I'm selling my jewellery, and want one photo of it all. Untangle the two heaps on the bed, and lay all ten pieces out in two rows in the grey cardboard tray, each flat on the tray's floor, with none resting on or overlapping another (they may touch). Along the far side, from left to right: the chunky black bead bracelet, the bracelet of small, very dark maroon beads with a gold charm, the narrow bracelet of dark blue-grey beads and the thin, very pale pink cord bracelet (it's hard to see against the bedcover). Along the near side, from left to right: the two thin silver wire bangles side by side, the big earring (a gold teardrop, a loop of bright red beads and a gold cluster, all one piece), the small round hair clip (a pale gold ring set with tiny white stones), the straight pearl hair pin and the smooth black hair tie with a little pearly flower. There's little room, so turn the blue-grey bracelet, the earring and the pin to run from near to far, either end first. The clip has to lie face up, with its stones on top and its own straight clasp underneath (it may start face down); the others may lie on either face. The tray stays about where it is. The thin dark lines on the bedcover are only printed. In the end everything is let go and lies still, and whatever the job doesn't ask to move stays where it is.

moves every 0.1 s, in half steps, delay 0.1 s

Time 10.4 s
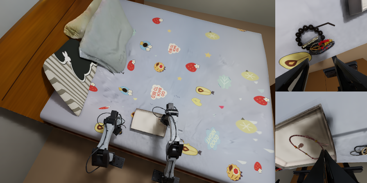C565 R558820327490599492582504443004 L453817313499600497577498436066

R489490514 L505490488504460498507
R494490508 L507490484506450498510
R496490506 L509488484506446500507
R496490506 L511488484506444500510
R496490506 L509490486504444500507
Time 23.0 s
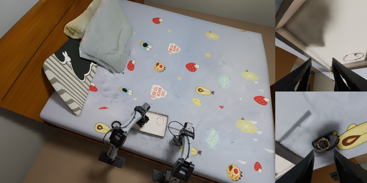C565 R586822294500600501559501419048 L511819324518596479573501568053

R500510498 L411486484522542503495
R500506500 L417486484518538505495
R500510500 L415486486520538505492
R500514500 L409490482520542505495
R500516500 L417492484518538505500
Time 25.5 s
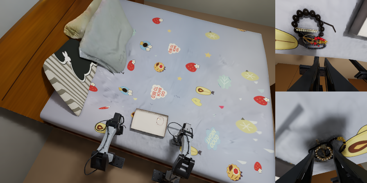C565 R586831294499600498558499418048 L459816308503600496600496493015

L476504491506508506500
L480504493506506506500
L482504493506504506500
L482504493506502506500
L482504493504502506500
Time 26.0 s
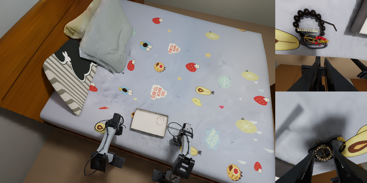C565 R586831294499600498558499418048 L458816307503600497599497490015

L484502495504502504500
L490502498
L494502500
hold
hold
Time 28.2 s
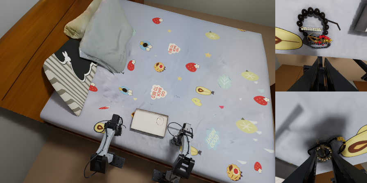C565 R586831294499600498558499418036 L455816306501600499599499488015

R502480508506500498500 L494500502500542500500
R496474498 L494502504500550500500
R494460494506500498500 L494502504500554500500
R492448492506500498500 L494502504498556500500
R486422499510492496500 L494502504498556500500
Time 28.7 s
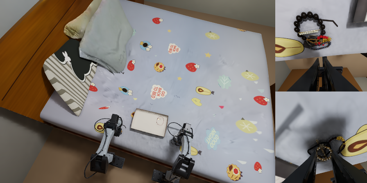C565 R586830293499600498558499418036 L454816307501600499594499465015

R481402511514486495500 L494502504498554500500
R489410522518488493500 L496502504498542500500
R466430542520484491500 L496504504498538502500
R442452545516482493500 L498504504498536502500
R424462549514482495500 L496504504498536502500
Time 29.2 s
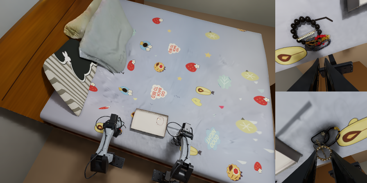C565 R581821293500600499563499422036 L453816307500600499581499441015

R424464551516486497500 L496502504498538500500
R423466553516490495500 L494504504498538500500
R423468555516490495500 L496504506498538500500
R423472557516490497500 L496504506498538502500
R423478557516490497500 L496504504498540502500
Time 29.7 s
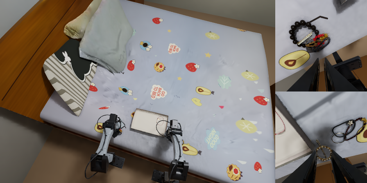C565 R565820299502600502573501432036 L452816308500600499566499425015

R423484555512490497500 L494502506500538502500
R422486552512490497500 L494502506500538500500
R421484554512490497500 L494502504498538500500
R423482553512492497500 L496502504498538502500
R448482542510496498500 L498502504498530502500
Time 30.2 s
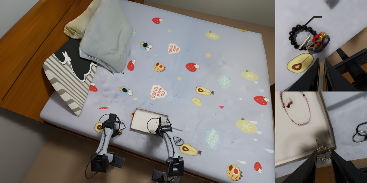C565 R549821307503600506580501440036 L451817309500600500548499413015

R454482538510496498500 L496502504498526502500
R456480538512496499500 L496502504498524500500
R452480538512494499500 L496502504498522500500
R456480534510494500500 L498502504498520502500
R464482532510496500500 L498502504498518502500
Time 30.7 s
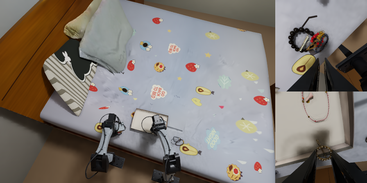C565 R540821312504600509583501445036 L450817309500600499535499406015

R469482529510498500500 L498502504498514502500
R471482527508498500500 L500502504498512500500
R473480527508498500500 L500502504498510500500
R479480523508498500500 L496502506500524502500
R485480517508500500500 L494502508500536502500
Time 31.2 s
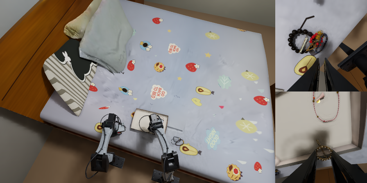C565 R536821314504599510585502447036 L450817309500600499528499404015

R489480516508500500500 L492502506498546502500
R489480516508500500500 L492502506498552502500
R489480514506500500500 L492502508498554502500
R487480513506500500500 L492502508498556500500
R489484512 L494500508500542500500
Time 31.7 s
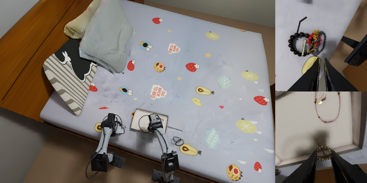C565 R535820315504599511585502447036 L448817309499600499502499400015

R496490506 L498498508500526500500
R500496500 L502498506500514500500
L502498506500508500500
L502498506
L502498506
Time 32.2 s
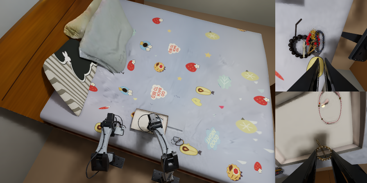C565 R534819316504599513585503447036 L448817310499600499489499401015

L502498506
L502496506
L502496506
L502494506
L500496506
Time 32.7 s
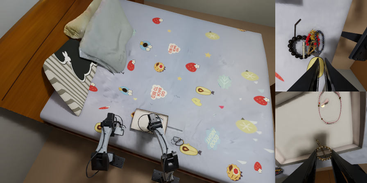C565 R534819316504599513585503447036 L448818310499600498487498401015

L500496504
hold
hold
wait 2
R502520504496500508500 L508518492506502500500
R504540508489502514500 L517536483514504501500
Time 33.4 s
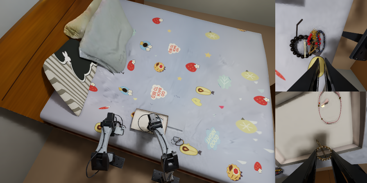C565 R534819316504599513585503447036 L448817311499600500487500401015

R500536506491500514500 L522554465514506501500
R502522504495500512500 L522554455512504501500
R500502504500498510500 L514544463508500500500
R500500500500498508500 L505528468
R502500502502498506500 L501518476
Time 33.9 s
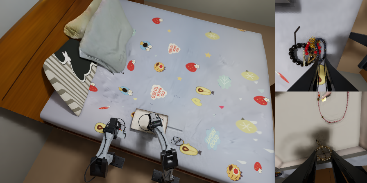C565 R534824317501600508584504446036 L452824309501599512482512402015

L499512482
L499512484
R502500496 L499512484
R500500494 L499512484
R500510494 L499518488
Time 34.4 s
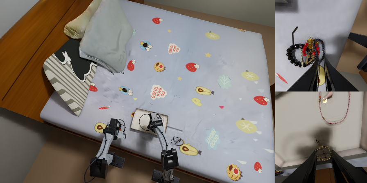C565 R534824318498600509584506446036 L452825308500599512483512402015

R502520494 L500524494
R502524494 L500526498
R502522494 L500526496
R502522494 L498524494
R502522494 L498524494494500500500
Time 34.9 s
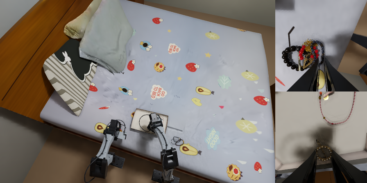C565 R534827318498599510584507447036 L452829308500599513484513402015

R502524494 L500524496
R502528492 L498524496
R502526492 L498522494
R504522492494502498500 L498516494
R502518492494502498500 L498510494
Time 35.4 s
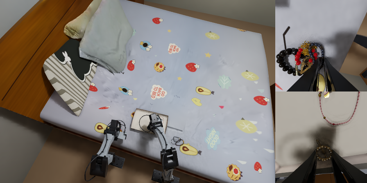C565 R534829318497599511584508447036 L452832308500599513484513402015

R502516492494502498500 L498508494
R502516492494502498500 L498508494
R502516492494502498500 L498508494
R502514494 L498506496
R502510494 L498504498
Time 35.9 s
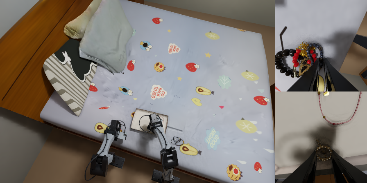C565 R534830318498599510584507447036 L452833307500599512484512402015

R502504496
R502502496 L500504498
hold
L500504498
L500504498
L500502498
R502500500500500500514 L500504498498502500495
R502500500500500500509 L500504498498500500495
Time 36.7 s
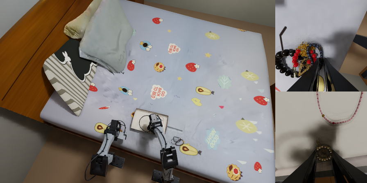C565 R534831317498600509584507446039 L452833307500599512484511402014

L500502498498500500495
L502502500500500500495
L502502502500502500495
L500502502500500500495
L500502502500500500495
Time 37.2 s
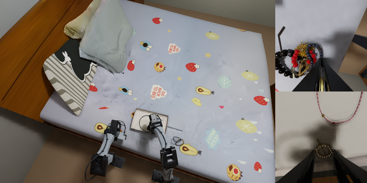C565 R534831317498600509584506446045 L452833307500599511484511402007

L500502502500500500495
L500502502500500500506
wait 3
R498492510504500500500 L501494512504500500500
R495482520508500500500 L503486522506500498500
R495470518506500500500 L501472518506500498500
R495456516506500500500 L501458514506500498500
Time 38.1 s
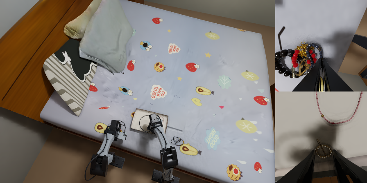C565 R534831317498600509584506446045 L452833307500599511484511402007

R499420518508488500500 L503430516506492496500
R503390518508478500500 L503406520506484494500
R524402507510472500495 L513406531508474490500
R542422496514470503495 L523418531509468488500
R549442478512472503495 L527436525505466488500
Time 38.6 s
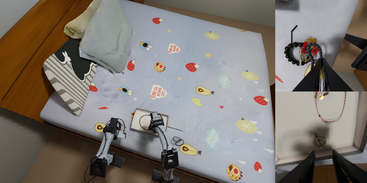C565 R537822315499600503588502452042 L452822307500600508490507401007

R554458462508470502492 L547454526503464488500
R554472454504468500492 L567468531499464486500
R552480454502470502500 L573474529497464486500
R554480454504470502493 L577478530497460484500
R554480452504468502495 L581480530497460484500
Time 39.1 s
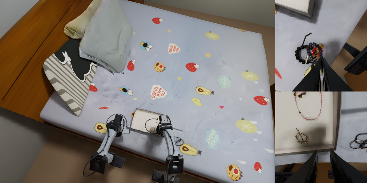C565 R551819306500600501593500464031 L461817311502600505509505401007

R550478454506468502500 L579482530497460486500
R552480456506468502492 L581482532497460486500
R554482454504468502495 L583482534497458484500
R552484456504468502500 L581482534499460484500
R552484456504466502492 L583482534497460484500
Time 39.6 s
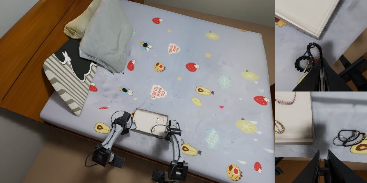C565 R565820295500600498597500476021 L474818315505600501530499404007

R552486454504466500495 L585480532497460484500
R552486456504468500495 L583482532497462484500
R531484475506474500500 L589482534497460484500
R512482493508480500500 L594482536495458484500
R498482502508484498500 L583482532495464486500
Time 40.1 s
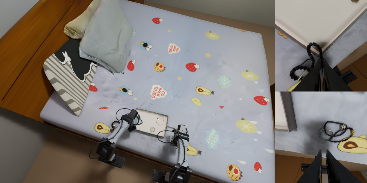C565 R575820287499600495599501489013 L488818319510599498549494413007

R496482502508490498500 L585482530495462486500
R496482504508494498500 L591482532495460484500
R498482504508494498500 L583482528495466486500
R498484504506496500500 L583484528495464486500
R498492504 L589482530495462486500
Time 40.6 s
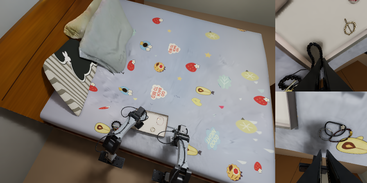C565 R575819287499600497600500493013 L503819324515599497566488426007

R498496504 L581482528495466486500
R498496504 L585484528493464486500
R498496504 L589484530493460486500
R498496504 L581484526493466486500
R500496504 L579484522493466486500
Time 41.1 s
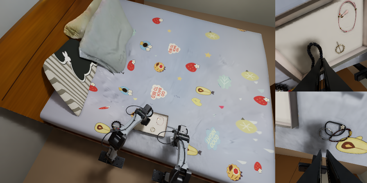C565 R575818286500600498600500494013 L517820330520598497579482442007

R500496504 L579482524493466488500
R500496504 L579482524493468488500
R500496504 L557484515494476490500
R500496504 L546486510494480492500
R500496504 L544484510496482492500
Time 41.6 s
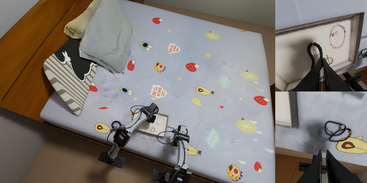C565 R575818286499600497600500494013 L529820334526597498587476457007

R500498504 L545484512496484492500
R500498504 L542486508496486492500
L538484508496488492500
L534484506496488494500
L534484506496490494500
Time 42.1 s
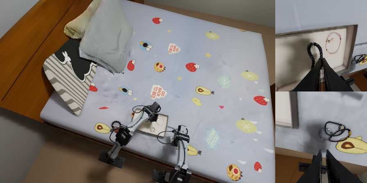C565 R575818287500600498600500494013 L534820336528596499590473466007

L532486503498490494500
L532486503498492494500
L524486501498494494500
L520486503498498494500
L516486501
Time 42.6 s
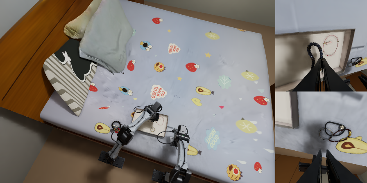C565 R575818287499600498600500494013 L537820337528596498592472471007

L516486501
L514486501
L514486501
L512488501
L508494500
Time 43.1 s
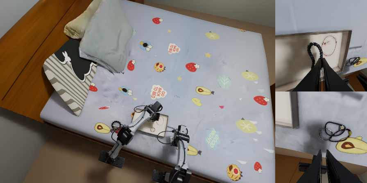C565 R575818287499600498600500494013 L538819337530595498591471472007

L504498498
hold
hold
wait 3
R495518512504504498500 L500506502506498510500
R489534524506508498500 L500514502507498520500
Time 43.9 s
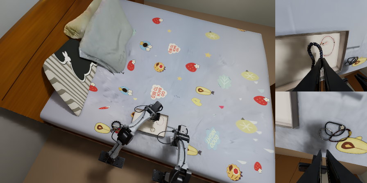C565 R575818287500600499600500494013 L540818337531595498591470472007

R483552525504512498500 L500522504513498529500
R475568511496514502500 L495526512515496531500
R480564497490512504500 L489518516515494525500
R487552483486508503500 L487514521517494525500
R491538480488504503500 L487514519517494529500
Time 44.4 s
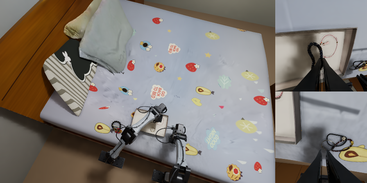C565 R574822294502600507599499488013 L541821335517598500594483471007

R491534482488502501500 L491512520515496523500
R491534482488500501500 L491512516513498515500
R491534482488500501500 L487504515510496508500
R495528484490500502500 L485500515508496506500
R498516490494500500500 L487500511506498506500
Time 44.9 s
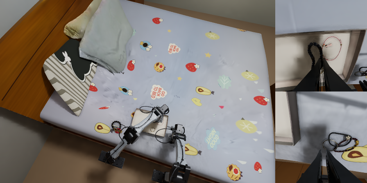C565 R573825293501600504599500487013 L541823336508600504595493471007

R500506496 L487498511506498506500
R500512500 L491508512506498504500
R500520500 L494518508
R500524498 L492528502
R500522496 L490532498
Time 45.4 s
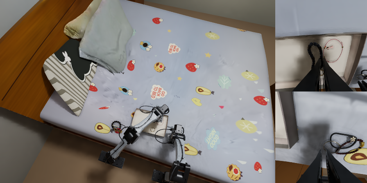C565 R572828292501600503599500487013 L541824338507599508596495471007

R500518498 L490526496
R502516498 L492522498
R502516498 L490524496
R502518498 L490524496
R502514498 L490520496
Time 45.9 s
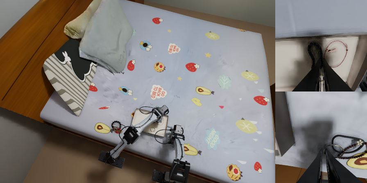C565 R572832292501600503599500487013 L541829338506599508596496472007

R500508498 L490512496
R500504498 L490508496
R502504498 L492504496
R500504498 L492504498
R500504498 L492502498
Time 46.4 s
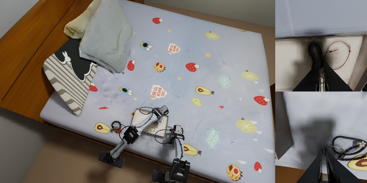C565 R572833292501600503599500487013 L540831337506600507596496472007

R500504498 L494500498
R500504498 L496496500
R500504498 L500492500
R500504498 L500492500
R500504498 L500492500
R500504498 L500494500
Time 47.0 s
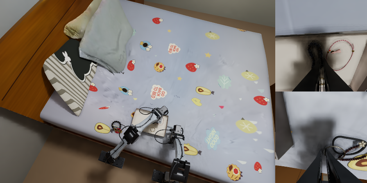C565 R572833292501600503599500487013 L540832337505600506596497472007

R500504498 L500494500
R500504498 L500494500
R500504498 L500494500
R500504498 L500494500
R500504498 L500494500
R500504498 L500494500
R500504498 L502494500
R500504496 L502494502
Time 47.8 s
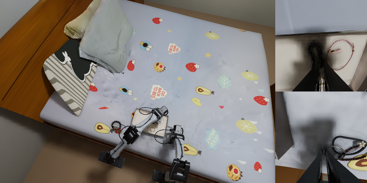C565 R572833292501600503599500487013 L539832337505600507596497472007

R500504498 L502496502
R500504498 L502496502
R500504498 L502496502
R500504498 L502496502
R500504498 L502496502
R500504498 L502496502
R500504498498500500495 L502496502500500498514
R500504498498500500495 L502496502500500498508
R500504498498500502495 L502496500
R498504498498500502495 L504498500
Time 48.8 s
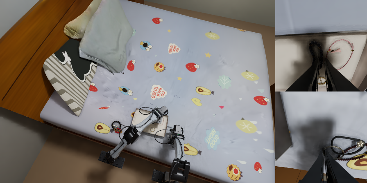C565 R573833292502600503599498487006 L539831337505600507596497472016

R496504498500500504495
R496504498
R496504498
R496504498
R496504498500500504506
R494504498
R494504498
R496504498
R496504498
R496504498
R496504498
R496504498
R496504498 L506494502502500498500
R496504498 L512486509504500496500
R496504498 L510470508
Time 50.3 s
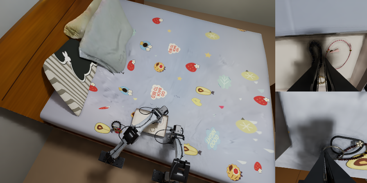C565 R573833292503600502599498487004 L540830337506599508596496472015

R496504498 L504462504
R496504498 L496448500500516502500
R496504498 L494438498500532504500
R494504498 L478448495500546504500
R496504498 L462472492500552506500
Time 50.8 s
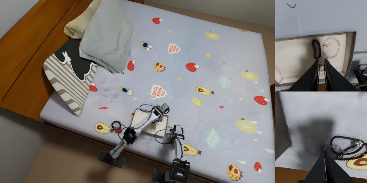C565 R573833292503600502599498487004 L541816338509599510593495464015

R498498506502500504500 L431500483498552510505
R499490516504500502500 L411502480498552510505
R499488518506500502500 L425498483500542506500
R501470518506500502500 L427502481500542506500
R499450516506500502500 L423512476498546506500
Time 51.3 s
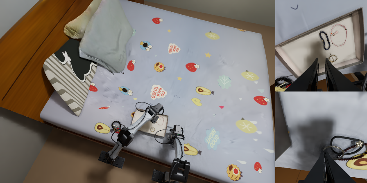C565 R573833292503600502599498487004 L528813335508599508580499441019

R503444520508500502500 L431516479496540508500
R501422528510500500500 L429514481496540506507
R497400530510500500500 L427514479498542506507
R499402532514500501500 L431514477496538506500
R472422545516500501500 L433512479496538506500
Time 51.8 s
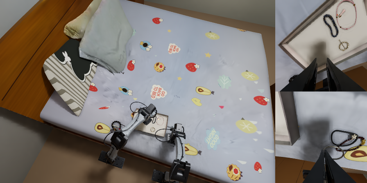C565 R571825292498600497599501487004 L514813332506600506565500424026

R446440546514500501500 L433514477496540506500
R432448549512502503500 L431516475496540506500
R430462549508506504500 L431516475496540504508
R428474549506508504500 L429516475496542504507
R428480547504508504500 L429516475496542506500
